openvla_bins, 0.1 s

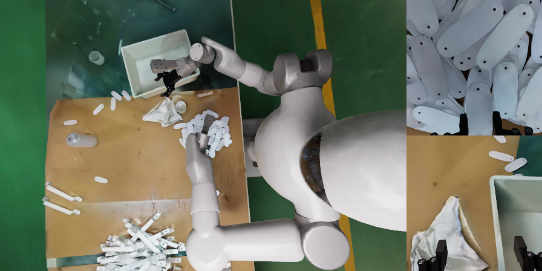R -194 -222 807, -75 32 58, -35 -93 5, 71. L -9 52 940, 1 6 100, 96 27 -3, 26. Camera 994, 0 -7 -100

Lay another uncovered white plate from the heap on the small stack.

128 128 128 128 128 128 255 127 129 126 128 128 128 78
